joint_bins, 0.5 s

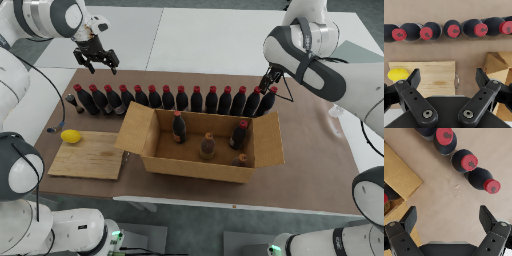R joints 5 2 8 -98 -1 101 -32, 564 -273 284, 1 -1 -100, 72 -69 2, 88. L joints 7 -1 -12 -94 0 93 0, 556 399 333, -1 1 -100, -2 -100 -1, 87. Camera -7 -3 871, 52 5 -85, 7 -100 -1

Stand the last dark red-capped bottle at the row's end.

136 108 135 105 130 131 137 255 128 128 128 128 128 128 128 255
